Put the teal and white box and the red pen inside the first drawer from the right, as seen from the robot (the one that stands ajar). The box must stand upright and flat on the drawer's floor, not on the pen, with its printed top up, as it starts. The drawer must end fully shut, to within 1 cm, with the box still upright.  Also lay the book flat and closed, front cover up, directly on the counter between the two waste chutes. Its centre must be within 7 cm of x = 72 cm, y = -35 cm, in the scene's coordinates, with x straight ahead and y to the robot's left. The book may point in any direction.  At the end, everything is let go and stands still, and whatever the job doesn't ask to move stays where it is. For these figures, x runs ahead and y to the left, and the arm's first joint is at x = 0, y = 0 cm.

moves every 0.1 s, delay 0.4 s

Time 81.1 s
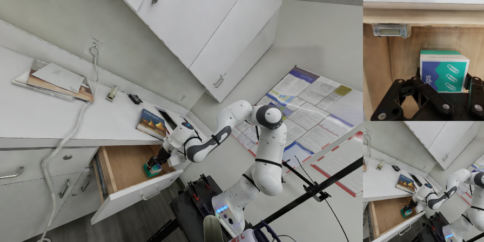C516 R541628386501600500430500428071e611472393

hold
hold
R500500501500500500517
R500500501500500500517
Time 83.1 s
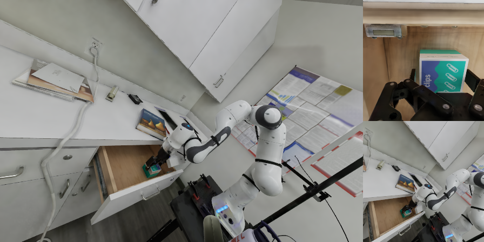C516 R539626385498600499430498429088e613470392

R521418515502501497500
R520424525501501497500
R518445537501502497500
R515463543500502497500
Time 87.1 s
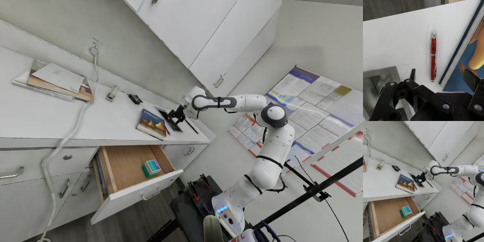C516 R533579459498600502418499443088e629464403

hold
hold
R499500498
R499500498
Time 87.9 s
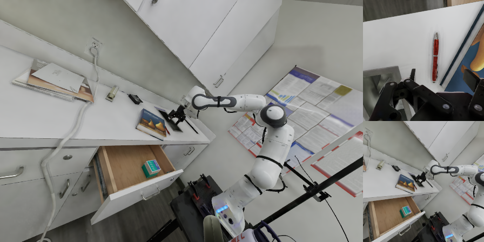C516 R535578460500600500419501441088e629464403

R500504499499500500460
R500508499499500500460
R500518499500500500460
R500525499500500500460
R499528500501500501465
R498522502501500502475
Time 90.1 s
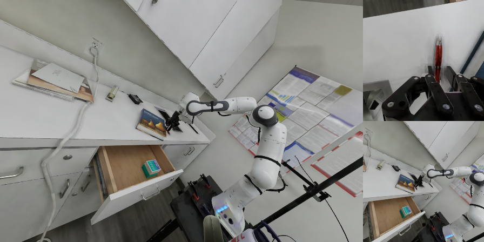C516 R535593459501600496419498441032e625470409

R502500499
R503498499
R502497499
R502496500
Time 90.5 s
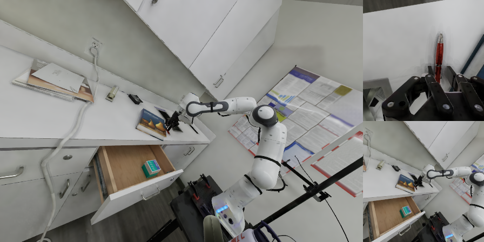C516 R534594459500600499420499440032e625470409

R502497500
R501498500
hold
hold
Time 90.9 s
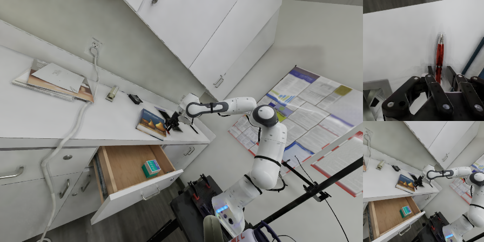C516 R534594459500600499419499441032e625470408

hold
hold
R500501500500500500468
R500501500500500500468
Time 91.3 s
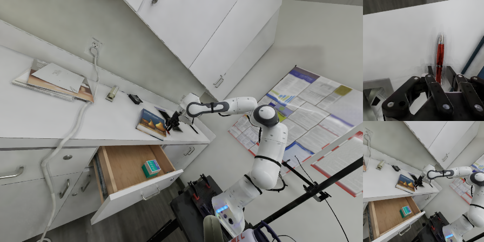C516 R535594459500600500419500441032e625469408

R500500500500500500471
R500500500500500500480
R500500500500500500489
R500500500500500500489
R500500500500500500489
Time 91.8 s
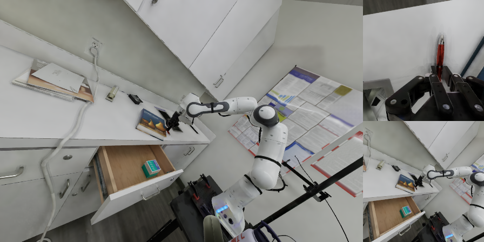C516 R535594459500600500419500441011e625469408

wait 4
R500476500
R500451500
R500453499
R500464497
R500481495
R500495495497499499490
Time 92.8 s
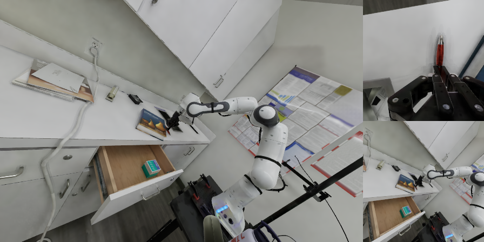C516 R535592460500600501419500441011e626468407

R500501495496499499490
R499502495496499499490
R498501496497499499490
R497501498
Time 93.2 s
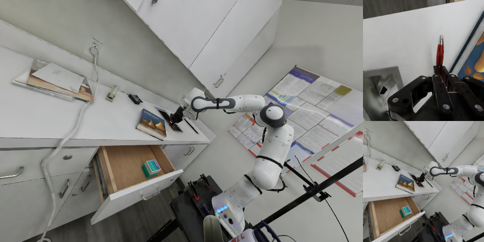C516 R535581461499600503419501442011e629464403

R496500501
R496500502
R497500503
R498501502
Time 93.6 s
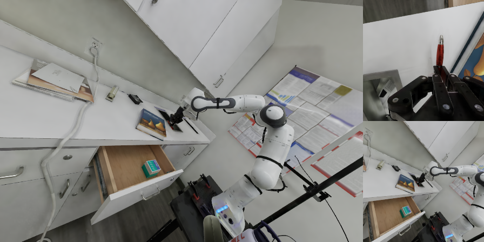C516 R536581459500600501419501442011e629464403

hold
hold
hold
hold
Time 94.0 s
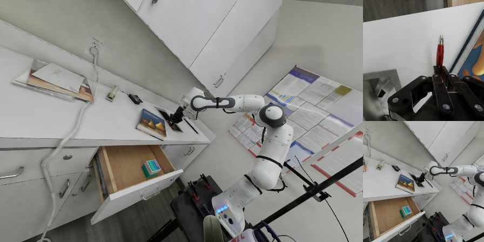C516 R535581459501600500419500441011e628465404

hold
R499480486
R497461472
R496457461
R497459455
R499468452
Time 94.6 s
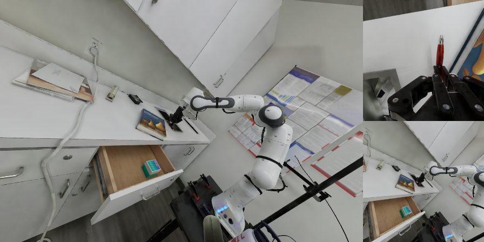C516 R534582459500600499419500441011e628465404

R504482464502503500490
R506492463502503499490
R507498460502504499490
R505500454502504499490
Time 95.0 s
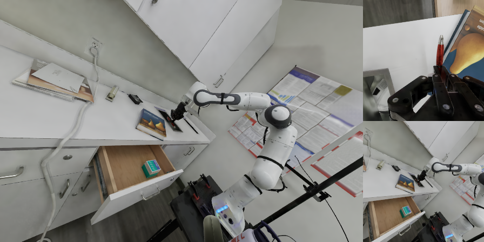C516 R530571449500600498421499439011e630462399

R505500462502503500490
R504499461502503500490
R503498460503504501490
R502499455503504501490
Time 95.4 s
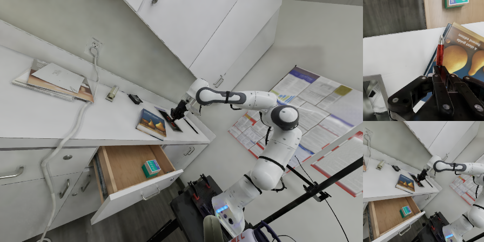C516 R528568438500600498421499439011e631459394

R503499464503504502490
R502499463503504502490
R501499462503504502490
R499500457503504502490
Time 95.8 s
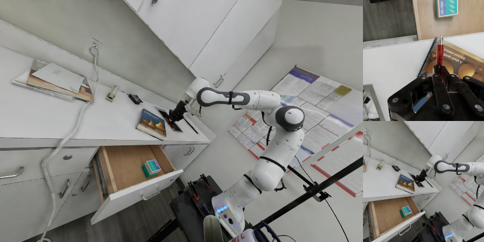C516 R527568426502600497421500439011e631458390

R500500465503503503490
R500500464503503503490
R500500463502504503490
R499500458502504503490
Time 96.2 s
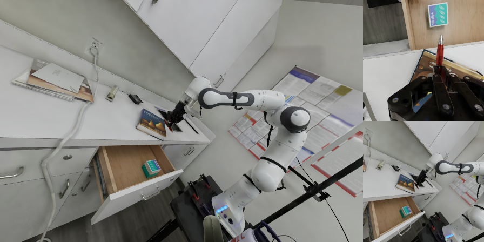C516 R525568412503600498420501440011e632456386

R500500466502504503490
R500500464503503503490
R499500463503504503490
R498500458503504503490
